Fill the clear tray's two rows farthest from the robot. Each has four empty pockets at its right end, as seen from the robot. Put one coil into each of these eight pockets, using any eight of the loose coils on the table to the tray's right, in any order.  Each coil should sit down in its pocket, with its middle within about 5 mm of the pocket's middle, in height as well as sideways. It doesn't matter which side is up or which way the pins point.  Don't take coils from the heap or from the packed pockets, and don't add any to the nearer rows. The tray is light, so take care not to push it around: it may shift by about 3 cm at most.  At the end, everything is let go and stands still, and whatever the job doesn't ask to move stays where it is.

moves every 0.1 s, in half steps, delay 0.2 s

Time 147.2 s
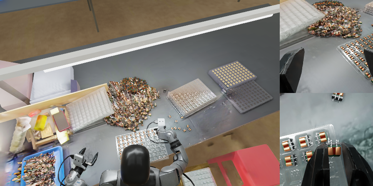C555 R536775359499585552600500501017e561734299 L428739313527529592596495473080e448746248

R495510492498488500490
R498514494498486500490
R498516494498482500490
R502512498500486500490
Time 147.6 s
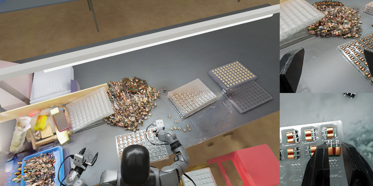C555 R533777357493585552599500513017e562734298 L428739313527529592596495473080e448746248

R502510498500490500490
R502508500500492502490
R506504502
R506502502
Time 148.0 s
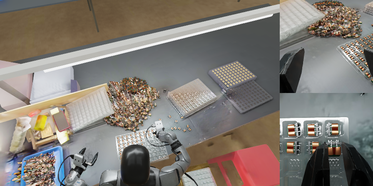C555 R532779356489585551598500522017e563733298 L428739313527529592596495473080e448746248

R506500502
R506498502
R506498502
R506498502
